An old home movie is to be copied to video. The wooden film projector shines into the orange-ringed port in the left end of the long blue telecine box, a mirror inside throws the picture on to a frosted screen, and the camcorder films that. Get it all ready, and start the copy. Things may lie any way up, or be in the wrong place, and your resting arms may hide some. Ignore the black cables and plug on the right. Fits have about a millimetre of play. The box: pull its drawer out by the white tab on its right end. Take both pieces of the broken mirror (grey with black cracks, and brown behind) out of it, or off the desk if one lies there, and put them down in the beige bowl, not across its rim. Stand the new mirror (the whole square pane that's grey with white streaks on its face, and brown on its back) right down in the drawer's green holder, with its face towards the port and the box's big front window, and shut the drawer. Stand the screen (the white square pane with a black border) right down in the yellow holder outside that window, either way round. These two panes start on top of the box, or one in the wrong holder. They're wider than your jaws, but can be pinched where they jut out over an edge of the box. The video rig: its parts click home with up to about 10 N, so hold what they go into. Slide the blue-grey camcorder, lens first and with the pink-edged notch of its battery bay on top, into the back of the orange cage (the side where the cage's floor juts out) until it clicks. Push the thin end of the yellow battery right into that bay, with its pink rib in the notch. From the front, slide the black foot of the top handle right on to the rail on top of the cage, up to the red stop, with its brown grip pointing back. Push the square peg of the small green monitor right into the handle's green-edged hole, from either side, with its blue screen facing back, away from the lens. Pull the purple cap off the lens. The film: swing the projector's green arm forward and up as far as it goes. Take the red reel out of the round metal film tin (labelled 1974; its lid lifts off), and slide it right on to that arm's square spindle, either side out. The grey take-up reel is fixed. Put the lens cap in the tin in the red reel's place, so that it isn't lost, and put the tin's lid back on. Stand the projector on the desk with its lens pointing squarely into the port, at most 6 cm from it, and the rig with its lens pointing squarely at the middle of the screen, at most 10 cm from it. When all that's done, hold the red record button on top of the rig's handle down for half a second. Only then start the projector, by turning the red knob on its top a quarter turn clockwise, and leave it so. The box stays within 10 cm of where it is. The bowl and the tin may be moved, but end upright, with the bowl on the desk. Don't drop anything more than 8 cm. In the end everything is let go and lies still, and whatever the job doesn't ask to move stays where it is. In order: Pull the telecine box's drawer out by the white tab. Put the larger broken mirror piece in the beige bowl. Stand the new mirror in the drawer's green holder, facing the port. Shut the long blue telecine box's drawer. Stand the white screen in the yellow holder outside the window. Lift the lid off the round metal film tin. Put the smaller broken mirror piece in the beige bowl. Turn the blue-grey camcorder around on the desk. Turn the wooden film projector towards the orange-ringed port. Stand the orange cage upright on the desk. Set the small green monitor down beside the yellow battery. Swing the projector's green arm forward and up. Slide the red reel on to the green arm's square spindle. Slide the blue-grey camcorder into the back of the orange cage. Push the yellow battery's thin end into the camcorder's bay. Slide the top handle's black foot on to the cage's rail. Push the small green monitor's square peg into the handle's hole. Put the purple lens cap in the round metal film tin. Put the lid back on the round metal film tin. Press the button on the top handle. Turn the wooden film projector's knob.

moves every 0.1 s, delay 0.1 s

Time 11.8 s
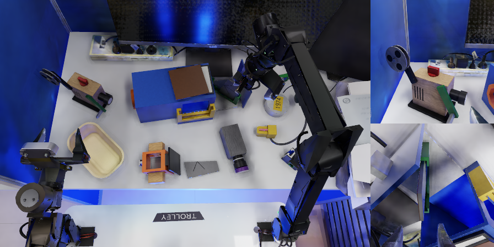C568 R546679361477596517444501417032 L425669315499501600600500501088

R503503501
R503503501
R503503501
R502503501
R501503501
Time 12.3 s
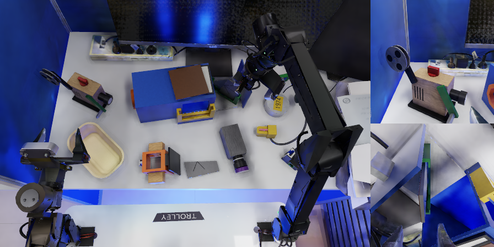C568 R547679361477596517443501418032 L425669315499501600600500501088

R501503501
hold
hold
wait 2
R497515501
R493529503499501499500
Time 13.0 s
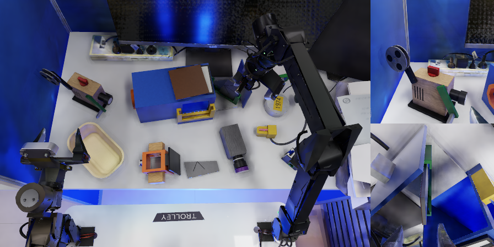C568 R547681361478596516443501418032 L425669315499501600600500501088

R493522503
R494515505
R496513504
R496512503
R497507501
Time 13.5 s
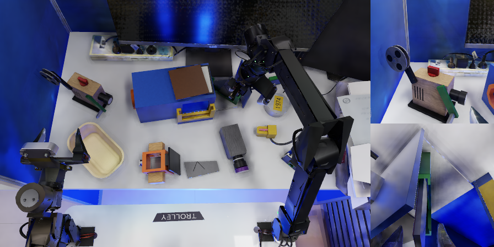C568 R545691362479597516442501418032 L425669315499501600600500501088

R498501501501500500468
R499500500500500500468
R499499500500500500484
hold
hold
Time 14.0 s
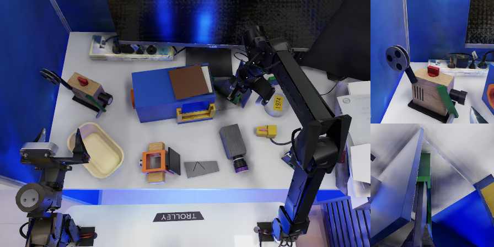C568 R545692362479597516442501418005 L425669315499501600600500501088

hold
R499480499
R499461499
R498452498502497501496
R498456496503495501496
R492458490506489502496
R486456487509485502496
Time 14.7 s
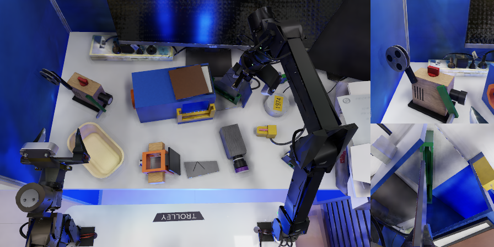C568 R544674363478596520445504417005 L425669315499501600600500501088

R477456483512482503496
R472459481513481504496
R470471479512483504496
R469480480511485504496
R474485485509488503496
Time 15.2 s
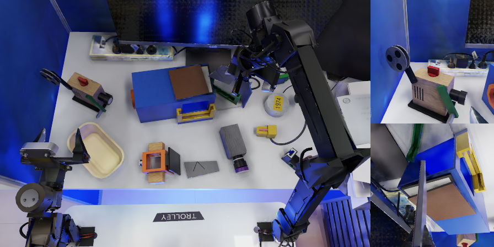C568 R532657354468590528467517407005 L425669315499501600600500501088

R472488486510488503496
R470492483510488503496
R468492483510488503496
R468493484510489504496
R467497484511489504496
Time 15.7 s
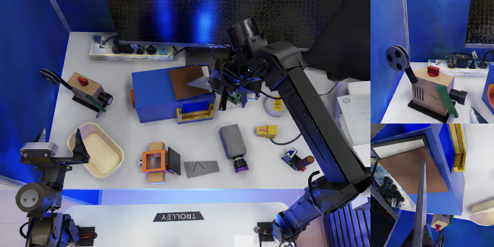C568 R518654344458585531484527405005 L425669315499501600600500501088

R466498484511490503496
R478496492508493502496
R478498493508494503496
R473502490508493503496
R465502485509491503496
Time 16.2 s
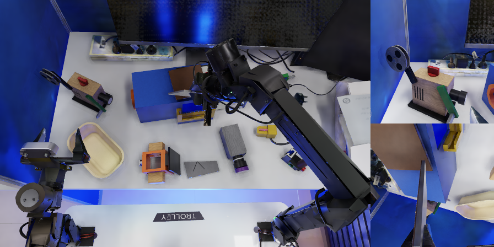C568 R506656336451581534496537407005 L425669315499501600600500501088

R477498492507494503496
R478499493507495503496
R473503491508494503496
R465506486509492504496
R476501494507495503496
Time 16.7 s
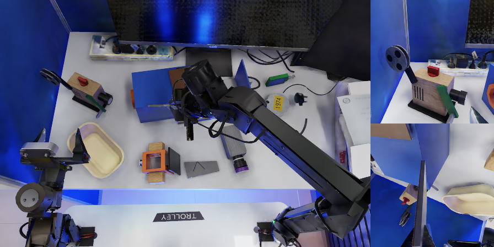C568 R492660328445576534506544411005 L425669315499501600600500501088

R477501496507495503496
R472505495508494503496
R464510489508492503496
R475505494506495503496
R476504496506495503496
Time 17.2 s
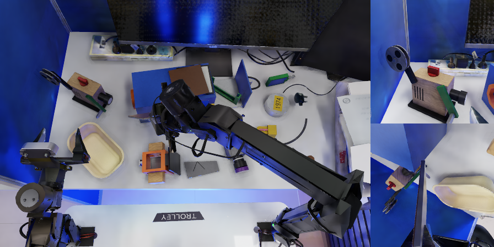C568 R480664321440572534514551415005 L425669315499501600600500501088

R472508496507494503496
R464513491508492503496
R476507495506495503496
R476504497506495503496
R471507497507495503496
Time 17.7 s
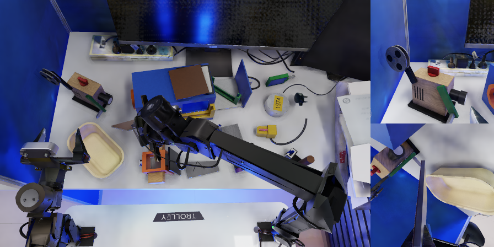C568 R469670317435569533520557420005 L425669315499501600600500501088

R464512493508493503496
R475504496506495503496
R476503499505497503496
R470506500505497504496
R466510496505496503496
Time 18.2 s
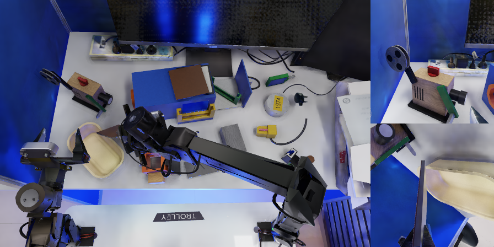C568 R456677314432566532525562425005 L425669315499501600600500501088

R466511496504498503496
R465509498504499503496
R473505500503500503496
R479508501502501503496
R482509503502501503496
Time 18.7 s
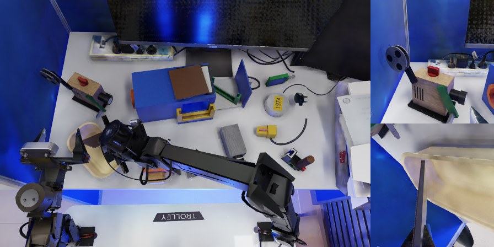C568 R443685310431565531527563428005 L425669315499501600600500501088

R483510501501501503496
R488504501501500503496
R492501502502500504496
R494502503502500504496
R496505503502500502496
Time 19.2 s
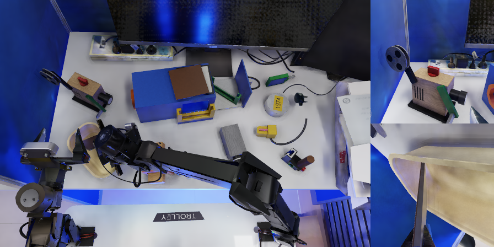C568 R439691310430564531526564428005 L425669315499501600600500501088

R497506502
R498504502
R498503502
R497503502
R497502502
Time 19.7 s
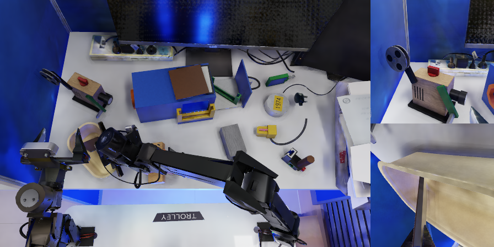C568 R438695310430565531526564428005 L425669315499501600600500501088

R498500502
R498497502
R498497502
R498497502
R498497502
R498497502
R498497502
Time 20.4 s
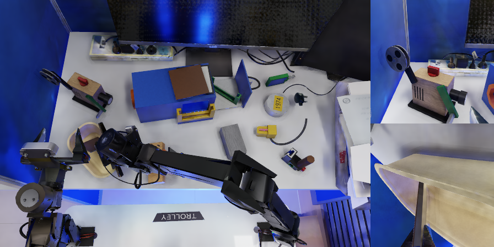C568 R438696310430564532526564428005 L425669315499501600600500501088

R499498501
hold
hold
hold
hold
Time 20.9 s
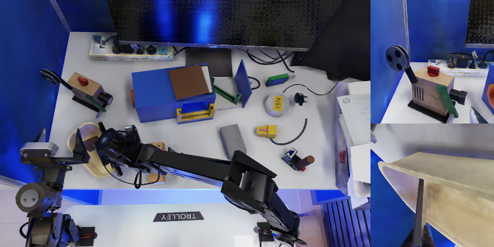C568 R438696310429563532525565429005 L425669315499501600600500501088

R500500500500500501520
R500500500500500501520
R500500500500500500513
hold
hold
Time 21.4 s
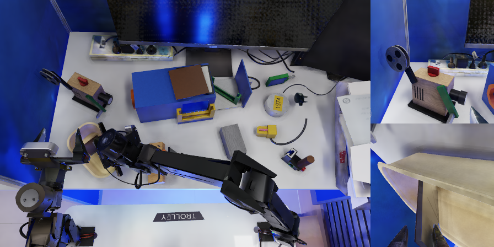C568 R438696310429562533525565429023 L425669315499501600600500501088

hold
R512490495
R523479489
R522477495500501499500
R516483503500502499500
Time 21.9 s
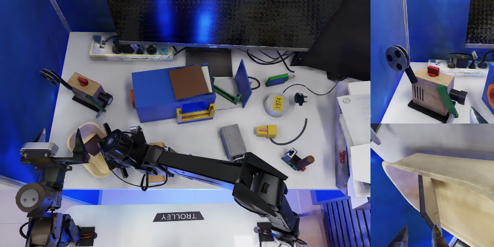C568 R443691309429563533525565429023 L425669315499501600600500501088

R521491513500502495500
R527489520500503492500
R527485522500503492500
R526484521500503493494
R528486521500502493494
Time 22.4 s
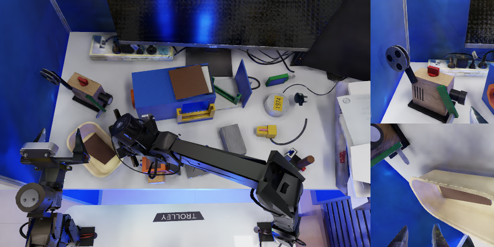C568 R453685317436568536527564428022 L425669315499501600600500501088

R528487522500502493500
R528487523500502494500
R527488522500501494500
R527488522500501494500
R527489522500501494494
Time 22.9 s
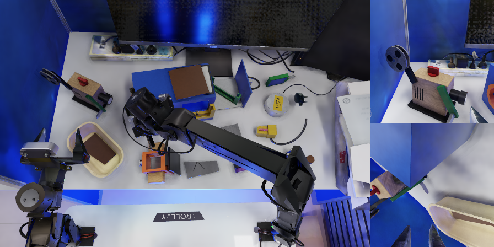C568 R465679330445574540529562427018 L425669315499501600600500501088

R527489522500501494494
R527490522500501494500
R527491522500501494500
R527493523499501493500
R526496524499502493500
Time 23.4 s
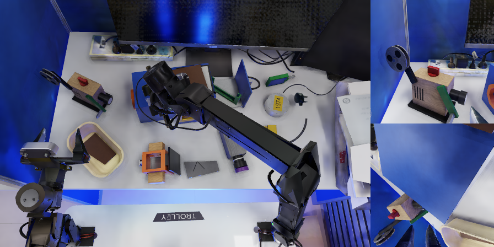C568 R478673343454577544532560427013 L425669315499501600600500501088

R526500523499502493500
R526501524499502492500
R527500525499502492500
R527502526499502492494
R527504526499502492494
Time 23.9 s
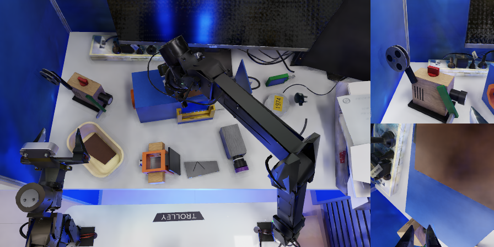C568 R489670357463581546534558426011 L425669315499501600600500501088

R525506524499502492500
R517505515499502494500
R512507512499501496496
R510508511499500497500
R511509512
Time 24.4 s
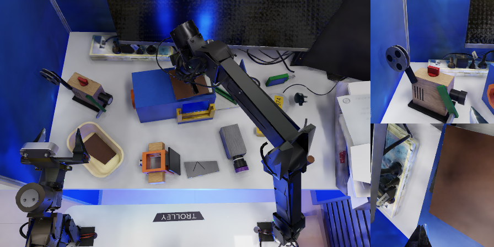C568 R497671367471583547537555425000 L425669315499501600600500501088

R509507510499500498500
R506505507
R504505505
R504505505499500499500
R504505505
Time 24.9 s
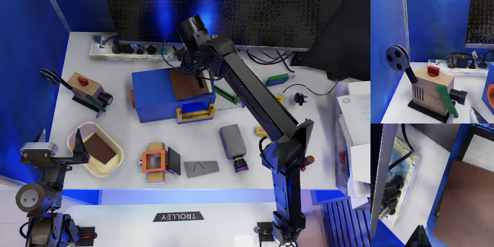C568 R501673372474584548537555425000 L425669315499501600600500501088

R504505504
R504505505
R502504502
R500504499
R499503498
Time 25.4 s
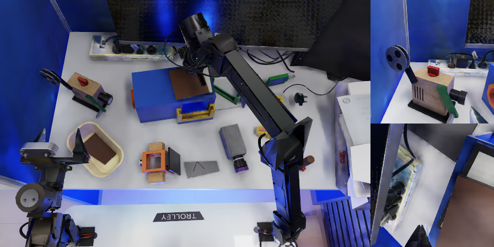C568 R503674374475584548537555425000 L425669315499501600600500501088

R499503498
R499503499
R499503499
R500503499
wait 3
R500503500
R500506501
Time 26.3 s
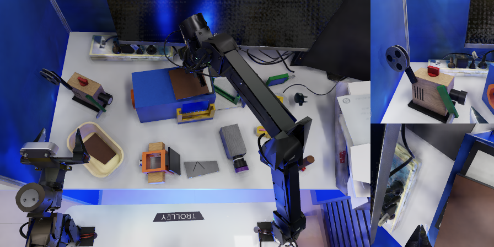C568 R503675374474584547538554425000 L425669315499501600600500501088

R499508502
R499507504
R499507504
R499507504
R498507504
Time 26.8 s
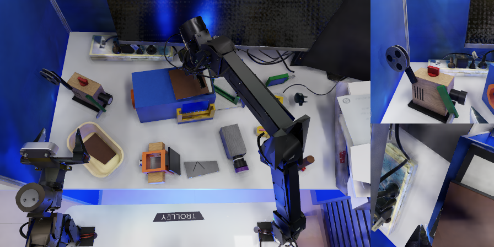C568 R503679374474585547538553424000 L425669315499501600600500501088

R498505503
R499505502
R500506502
R500505502
R499502501
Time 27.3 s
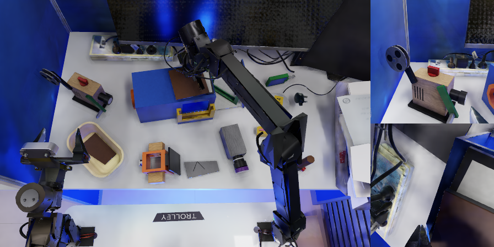C568 R503682375475585546538553424000 L425669315499501600600500501088

R499500501
R500498498
R501498494
R502498492
R501498492500500499500
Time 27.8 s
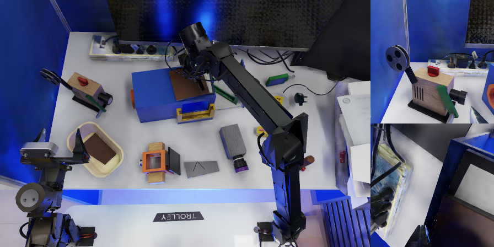C568 R503683374474584547538554425000 L425669315499501600600500501088

R501498494
R501497494
R501496494
R501495494
R501496494
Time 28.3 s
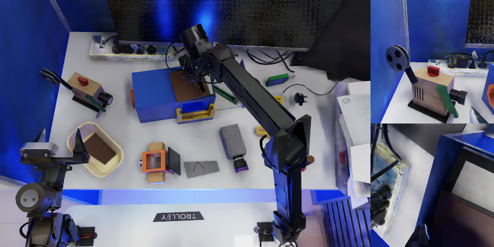C568 R503683372474585547538553425000 L425669315499501600600500501088

R501496494
R502496493
R502497492
R502497495
R501498498
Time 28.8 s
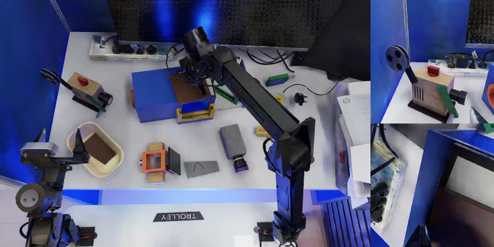C568 R504682370474585547539553425000 L425669315499501600600500501088

R501498499
R501498499
R501498499
R501498498
R500498499
R500498500
hold
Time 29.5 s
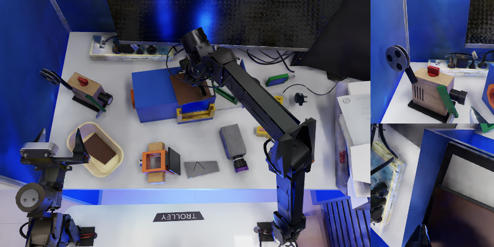C568 R504682369475585547538553424000 L425669315499501600600500501088

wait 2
R501498497
R501498495
R501499492
R502500491
R501501492
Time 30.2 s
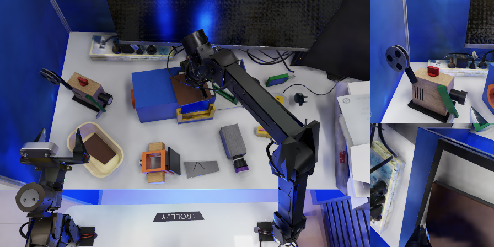C568 R505681367475585547538553425000 L425669315499501600600500501088

R501501494
R500493498
R499485501
R499482502
R500486500
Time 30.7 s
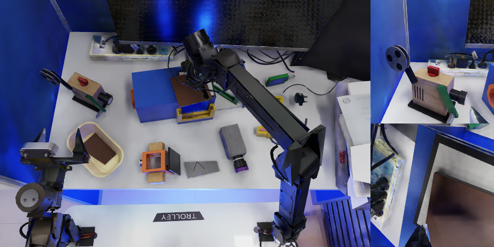C568 R505676365475584548538554425000 L425669315499501600600500501088

R504490492505499503514
R506490486511498507507
R506485481517497510500
R504481479521496512500
R505484475521495512506
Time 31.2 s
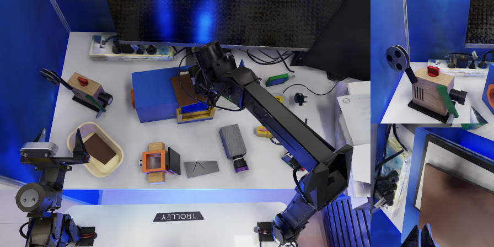C568 R510671357468575557534566433005 L425669315499501600600500501088

R506486473521495512506
R501490485514496508500
R500492485514496509500
R504496476517496510500
R505500471519495511508
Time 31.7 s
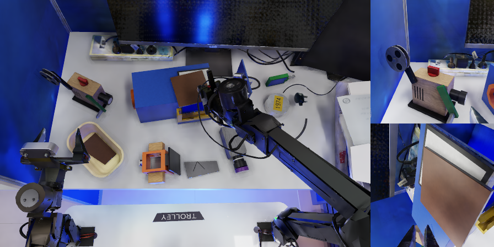C568 R514668344455554571525584453010 L425669315499501600600500501088

R503498474521495512508
R501500482518496510506
R499499488515497508500
R498499492513497507500
R499502493512497506500
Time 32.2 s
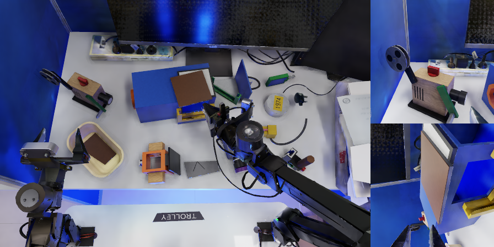C568 R518672333445529579514596475019 L425669315499501600600500501088

R498505494512497506500
R497507494511497506500
R497506496511497506505
R497504497511497505505
R497501498509497504500
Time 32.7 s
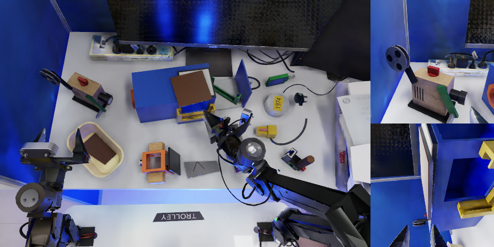C568 R518677330442514580506599488022 L425669315499501600600500501088

R497500499508498504500
R498501500506498503500
R498503499506498503500
R498503499506498502500
R498503499506498502500
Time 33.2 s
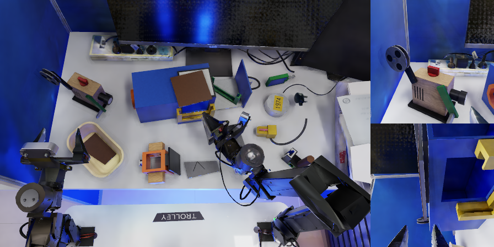C568 R518680330441505580501600495023 L425669315499501600600500501088

R499500499505498502500
R499498498503498501500
R499497498
R499499498
R499499498
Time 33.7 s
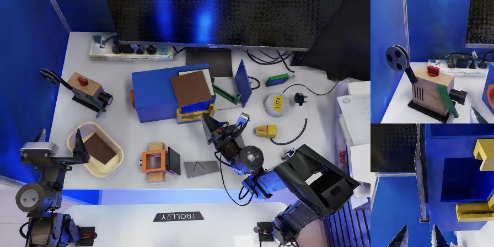C568 R517681330440501580499600498023 L425669315499501600600500501088

R499499498
hold
hold
hold
hold
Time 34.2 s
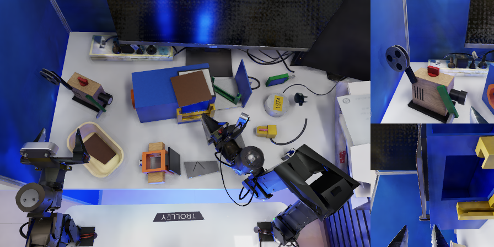C568 R517681330439500579499600499023 L425669315499501600600500501088

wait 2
R493500507
R486500514501501500500
R481502519
R484504519
R489504515
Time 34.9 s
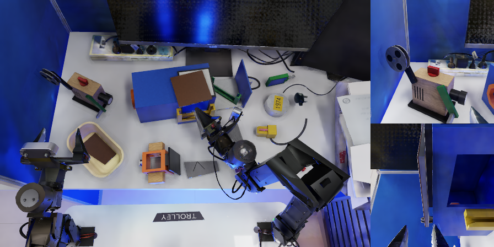C568 R511680335439498579499600501023 L425669315499501600600500501088

R491504513
R492503512
R493503510
R496503507
R497503505
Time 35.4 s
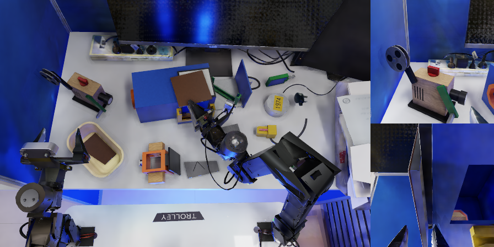C568 R507680340439498579499600501023 L425669315499501600600500501088

R498503504
R499504503499501500477
R500503502499501500477
R500501501499501500490
R500502501
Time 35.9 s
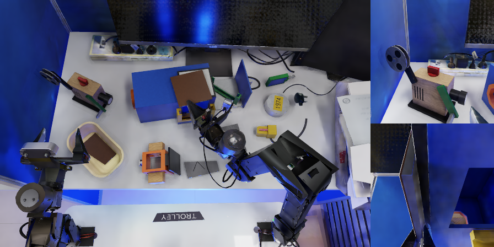C568 R506680341439499579499600501005 L425669315499501600600500501088

hold
hold
R501495501
R501489500
R500490500
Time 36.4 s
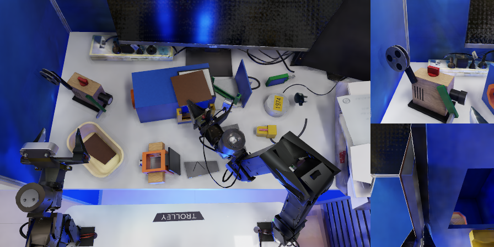C568 R506680341439501580500600499005 L425669315499501600600500501088

R500494500
R499497500
R499495500
R499495500
R499495500
